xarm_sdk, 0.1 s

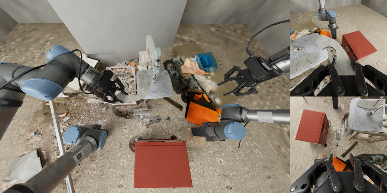R 198 -331 755, -6 33 -94, 99 17 0, 54. L 182 189 692, -27 -64 -72, -93 38 2, 49. Camera -4 80 1154, 39 -2 -92, -2 -100 1
right.set_servo_cartesian([197.9, -331.2, 755.0, -179.9, -19.8, 99.6])
right.set_gripper_position(528)
left.set_servo_cartesian([182.2, 188.7, 692.1, 178.7, -44.1, -111.3])
left.set_gripper_position(477)

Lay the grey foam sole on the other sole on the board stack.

right.set_servo_cartesian([199.8, -339.2, 757.2, -179.9, -19.9, 99.7])
right.set_gripper_position(526)
left.set_servo_cartesian([206.7, 252.9, 682.5, 178.7, -44.1, -106.3])
left.set_gripper_position(95)
